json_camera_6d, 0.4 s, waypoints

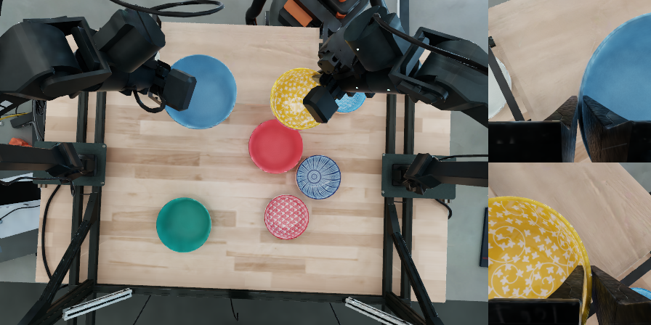R 154 -177 548, -44 -26 86, 63 -77 9, 5. L -155 -173 526, 28 -27 92, 88 45 -14, 4. Camera 799, -1 -2 -100
{"right": {"position": [0.154, -0.177, 0.548], "rotation": [-0.640, -0.582, -0.502, 0.633, -0.770, 0.086], "gripper": 0.005}, "left": {"position": [-0.155, -0.173, 0.526], "rotation": [0.381, -0.848, -0.368, 0.880, 0.455, -0.137], "gripper": 0.004}}

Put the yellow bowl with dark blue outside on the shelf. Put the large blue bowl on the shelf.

{"right": {"position": [0.152, -0.187, 0.547], "rotation": [-0.637, -0.581, -0.507, 0.632, -0.770, 0.088], "gripper": 0.000}, "left": {"position": [-0.157, -0.183, 0.525], "rotation": [0.378, -0.849, -0.369, 0.881, 0.452, -0.139], "gripper": 0.000}}
